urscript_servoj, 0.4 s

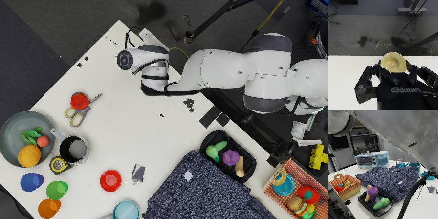R joints -42 58 -22 -80 -2 121 -54, 273 -601 24, -44 1 -90, 1 100 0, 81. Camera 551 -309 1215, -10 -9 -99, -67 74 0
servoj([-0.7255, 1.0122, -0.3858, -1.3994, -0.0428, 2.1146, -0.9363])
rq_move(22)

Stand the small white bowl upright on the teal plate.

servoj([-0.6723, 0.8558, -0.3876, -1.4877, -0.0762, 2.0727, -0.9913])
rq_move(135)
